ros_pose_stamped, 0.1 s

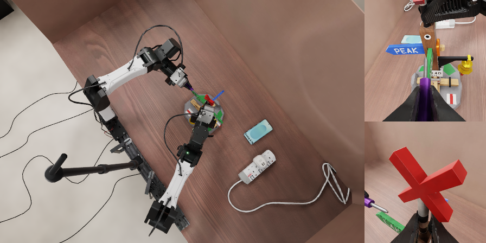R 408 0 292, 78 58 -25, 60 -80 0, 9. L 391 113 270, 28 -82 -49, -96 -22 -19, 11. Camera 181 -132 1406, 8 12 -99, 81 -58 0
right_pose: {position: {x: 0.4077, y: -0.0001, z: 0.2923}, orientation: {x: -0.751, y: -0.249, z: -0.581, w: 0.190}}
right_gripper: {position: 0.0090}
left_pose: {position: {x: 0.3908, y: 0.1131, z: 0.2700}, orientation: {x: 0.645, y: -0.576, z: 0.438, w: 0.247}}
left_gripper: {position: 0.0112}

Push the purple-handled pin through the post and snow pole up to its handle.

right_gripper: {position: 0.0000}
left_pose: {position: {x: 0.3929, y: 0.0976, z: 0.2703}, orientation: {x: 0.616, y: -0.595, z: 0.443, w: 0.265}}
left_gripper: {position: 0.0000}
